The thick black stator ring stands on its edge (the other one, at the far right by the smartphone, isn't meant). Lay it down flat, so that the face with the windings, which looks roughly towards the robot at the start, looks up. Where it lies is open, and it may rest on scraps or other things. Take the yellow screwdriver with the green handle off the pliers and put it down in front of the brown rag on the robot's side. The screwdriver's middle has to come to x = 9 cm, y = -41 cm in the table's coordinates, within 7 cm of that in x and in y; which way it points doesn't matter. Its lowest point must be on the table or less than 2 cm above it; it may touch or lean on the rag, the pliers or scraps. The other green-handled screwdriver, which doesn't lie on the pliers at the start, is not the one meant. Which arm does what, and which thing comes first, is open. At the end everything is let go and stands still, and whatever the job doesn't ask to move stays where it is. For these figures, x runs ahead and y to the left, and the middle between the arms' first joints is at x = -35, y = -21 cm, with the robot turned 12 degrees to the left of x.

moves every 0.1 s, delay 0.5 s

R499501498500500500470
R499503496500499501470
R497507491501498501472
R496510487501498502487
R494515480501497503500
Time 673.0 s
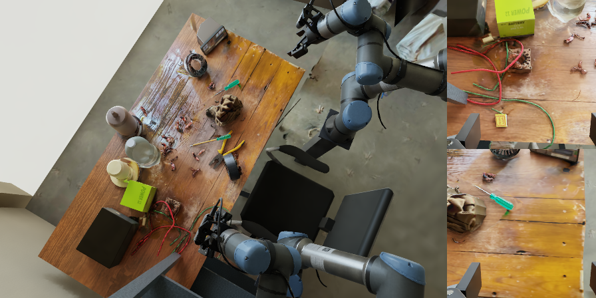C577 R565759413458589520543500590088 L483755244456587521544500590088

R493518477501496504500
R491523471502495504500
R489525467503494505500
R488528463503494505500
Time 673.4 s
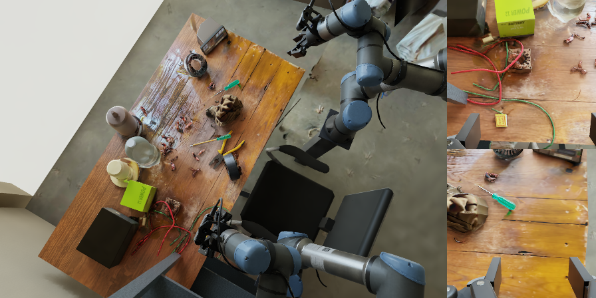C577 R564761410457588519541500591058 L483755244456587521544500590088

R488529463502493506500
R488529463502494505500
R489529463502493506500
R488528462503493506500
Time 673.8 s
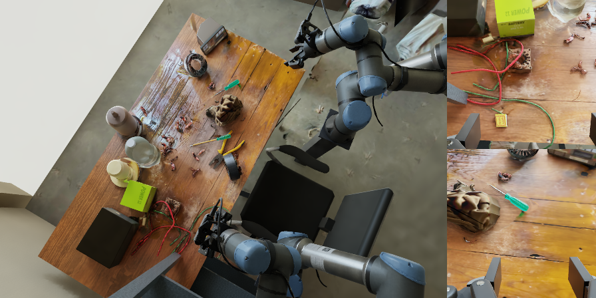C577 R561769400452585519536500593058 L483755244456587521544500590088

R489529462502493506500
R488529462502494505500
R489529462502494505500
R488529462503493506500
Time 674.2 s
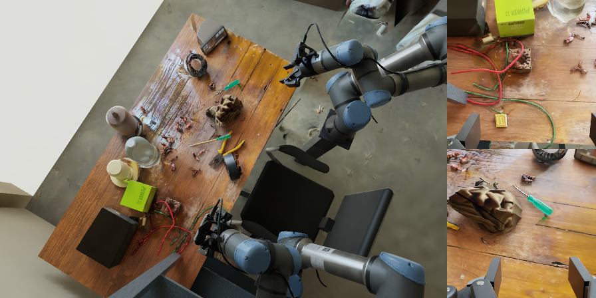C577 R557779387444581517528499596058 L483755244456587521544500590088

R488529462503493506500
R488529462502493506500
R488528462502494505500
R489529462502493506500
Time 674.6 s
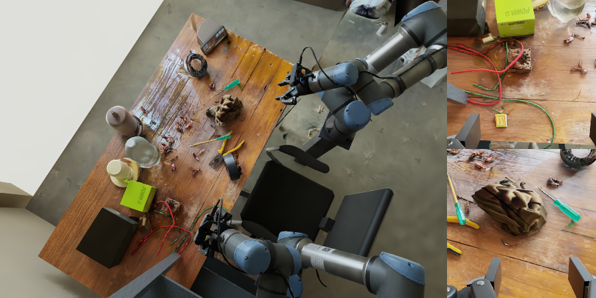C577 R553790373438577514520498598058 L483755244456587521544500590088

R488529462503493506500
R489530462503492506500
R488530462503493506500
R489530463503492506500
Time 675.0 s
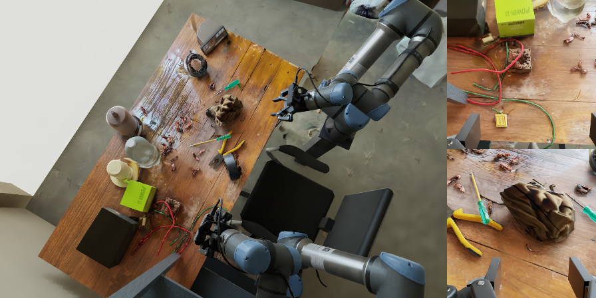C577 R549800359431572511512496599058 L483755244456587521544500590088

R488529463503492506500
R489529463503492506500
R489530462503492507500
R489530462504491508500
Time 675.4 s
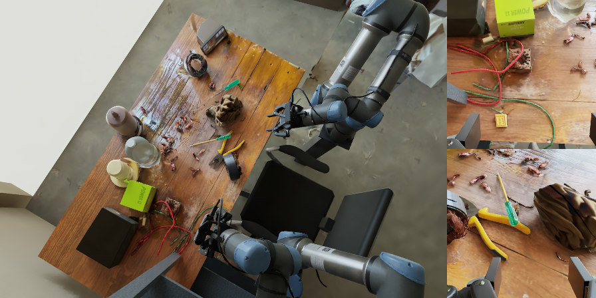C577 R544810346425566506503493600058 L483755244456587521544500590088

R488530462504491508500
R489530463505490508500
R489530463504490508500
R490528465505489508500
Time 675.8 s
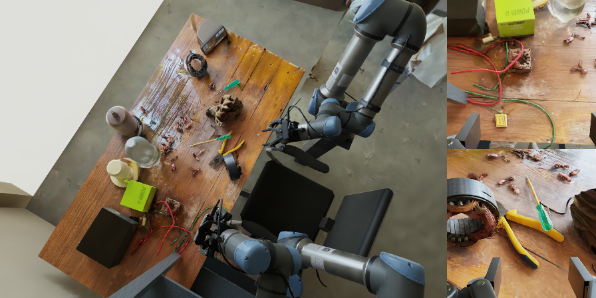C577 R540821332420560501494491599058 L483755244456587521544500590088

R489527466504490508500
R491523470504490508500
R492520474504491507500
R495514480503493506500
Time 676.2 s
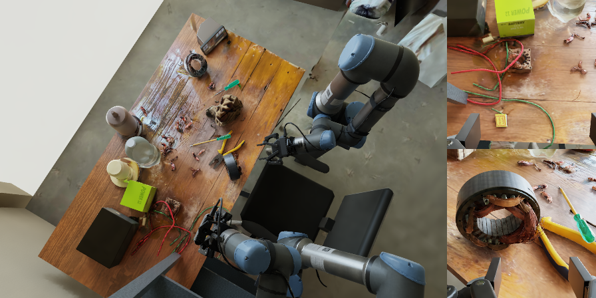C577 R536831318414551493483484597058 L483755244456587521544500590088

R496512484502494505500
R497508490501496503500
R498506493501497502500
R499502497
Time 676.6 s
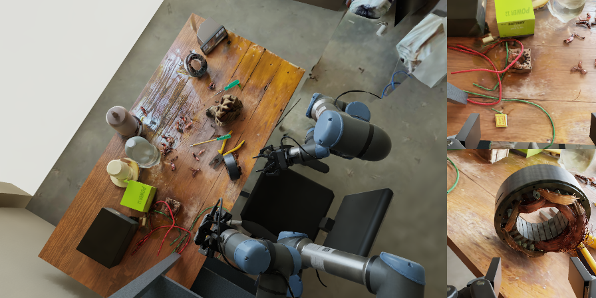C577 R533840307411543485473478594058 L483755244456587521544500590088

R500501498
hold
hold
R494502499
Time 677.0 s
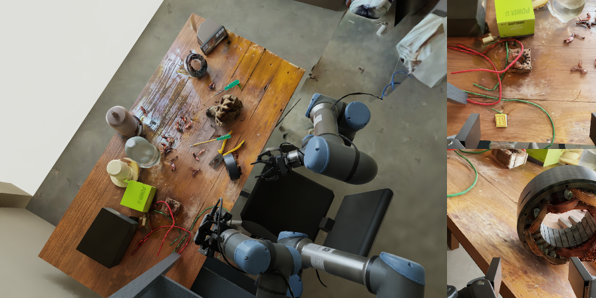C577 R532843303410540481469474592058 L483755244456587521544500590088

R489504498500501500500
R477510496
R470513495500503500500
R466513494
R469510494
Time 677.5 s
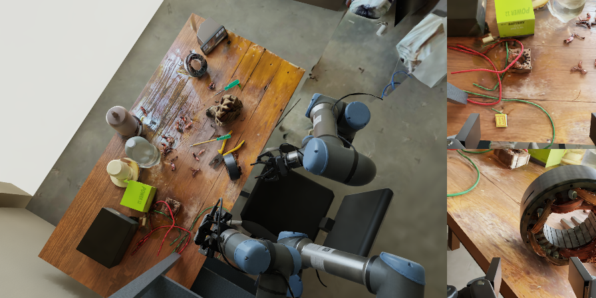C577 R531844302410539480468474591058 L483755244456587521544500590088

R472507494
R473504493
R479503494
R484501495
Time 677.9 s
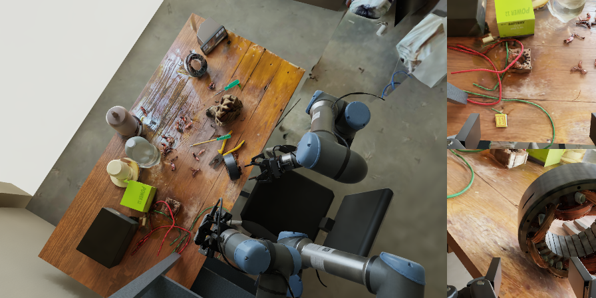C577 R522847301410539483471475592058 L483755244456587521544500590088

R488501497
R489501497
R493500498
R497500499
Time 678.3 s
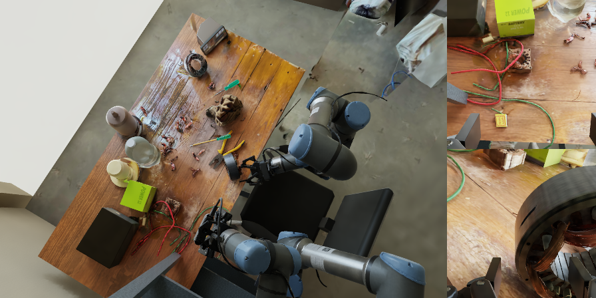C577 R512849298410539483471474592058 L483755244456587521544500590088

hold
hold
R500500500500500500460
R500500500500500500460
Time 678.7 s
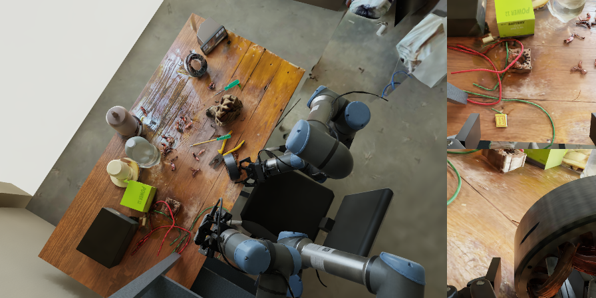C577 R508850297410539483471474592058 L483755244456587521544500590088

R500499500500500500460
R500499500500500500460
R500499500500500500463
R500499500500500500463
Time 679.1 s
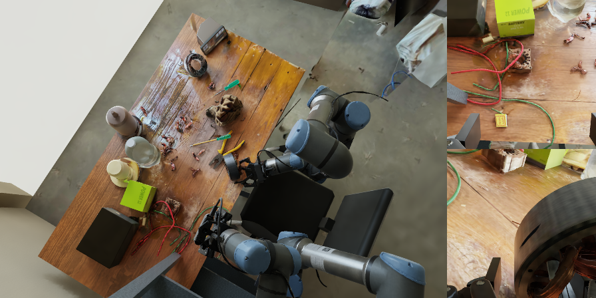C577 R508850297410539483471474592049 L483755244456587521544500590088

R498498498500500500463
R496496495
R494494492
R493493490
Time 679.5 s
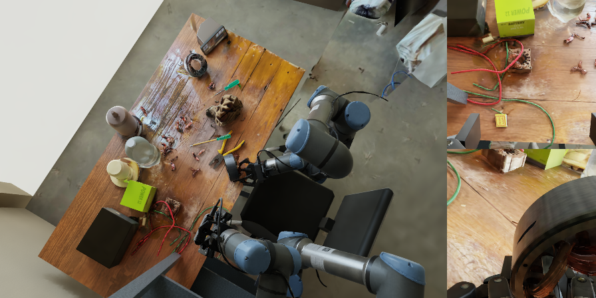C577 R508850297410539483471474592038 L483755244456587521544500590088

R492493490500500500464
R492493490500500500465
R493493491500500500466
R493493492500500499467
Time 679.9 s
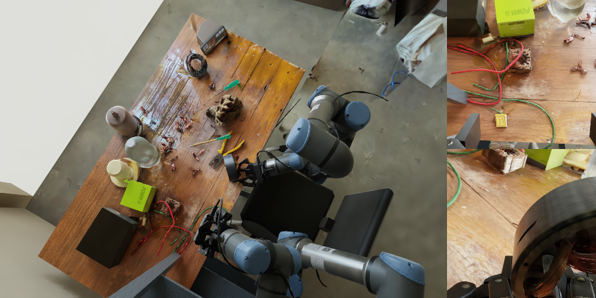C577 R507849296410540483471474592036 L483755244456587521544500590088

R493492492500500495468
R492491492499499492468
R495492492499499485490
R497494492499498481490
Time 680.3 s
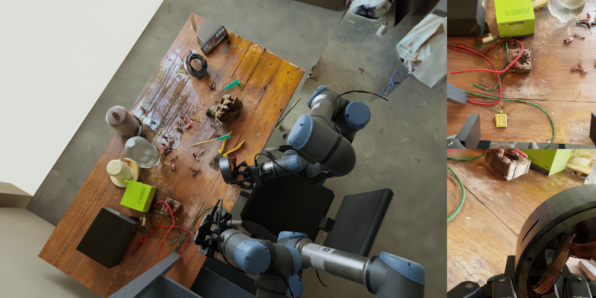C577 R505847292410540483471474592032 L483755244456587521544500590088

R500496491499498477490
R501497491498497477490
R502499491498497476490
R503499491499497476490
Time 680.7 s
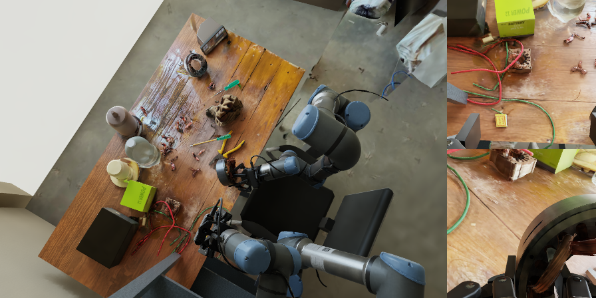C577 R503845290415549482467476591033 L483755244456587521544500590088

R503499491499497477490
R504500492499497477490
R505501493500498477490
R505502493502498476490
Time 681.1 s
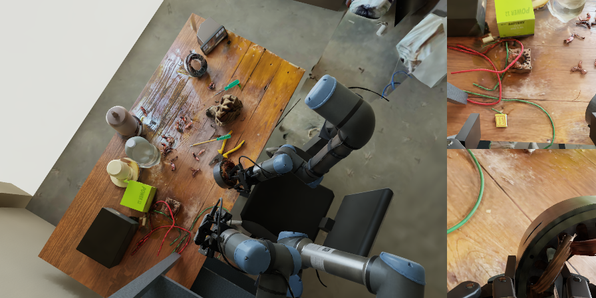C577 R504846287434572479459488590033 L483755244456587521544500590088

R505503495504499477490
R504503497505499477490
R505506498507499479490
R504506498508498480490
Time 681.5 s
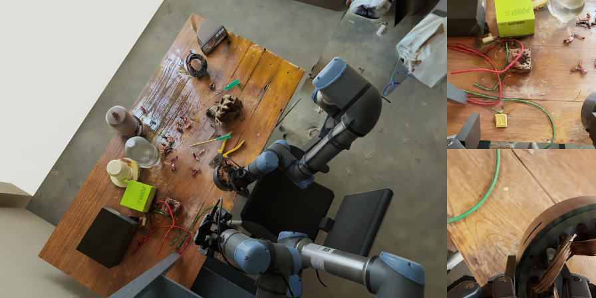C577 R506848284460589477454502589033 L483755244456587521544500590088

R502507499508499486490
R500507500508499490490
R499506500506500496490
R500500500500500500490
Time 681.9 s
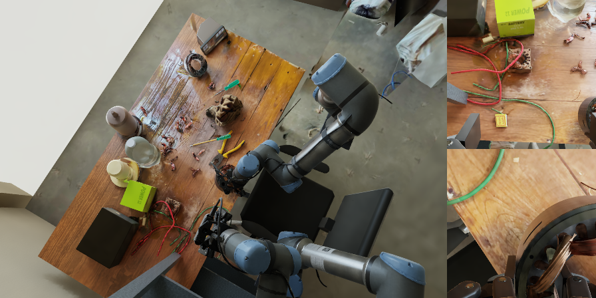C577 R509849283488598483455510589033 L483755244456587521544500590088

R500500500
R502498501496500503490
hold
hold
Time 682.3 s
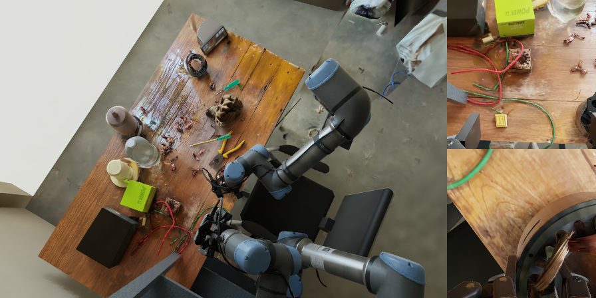C577 R510852284500599490455509589032 L483755244456587521544500590088

R500500500500500500519
R500500500500500500519
R500500500500500500519
R500500500500500500512
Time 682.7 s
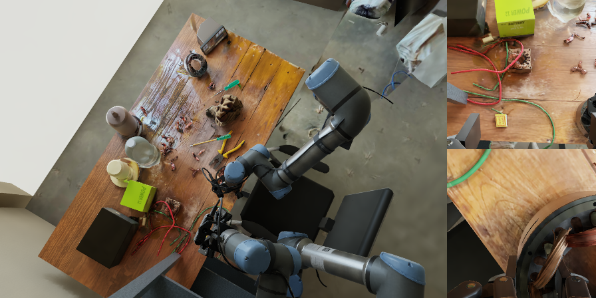C577 R510852284500599490455509589032 L483755244456587521544500590088

R500493500
R500486500
R500467501
R500454502
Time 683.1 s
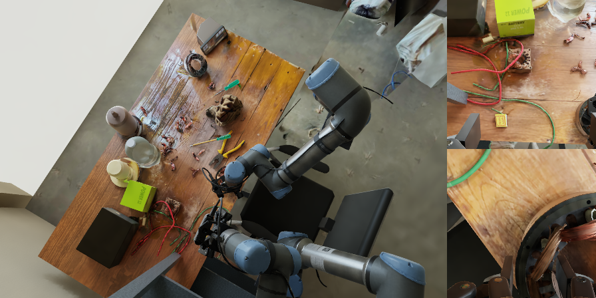C577 R510852284500599490455509589049 L483755244456587521544500590088

R497450514501502500500
R495459526501504500500
R491476550503508500500
R490487564503510500500
